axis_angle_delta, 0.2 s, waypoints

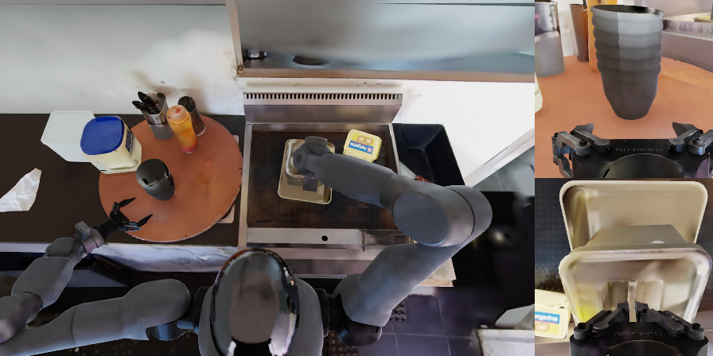R 502 -153 227, 50 -8 -86, 15 99 0, 9. L 372 473 72, 71 -59 -38, -64 -77 0, 101. Camera -24 -28 1182, 43 3 -90, 2 -100 -2

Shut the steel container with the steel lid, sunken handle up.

right position: 0.0 0.1 -1.2; gripper: 0.0
left position: 0.0 0.0 0.0
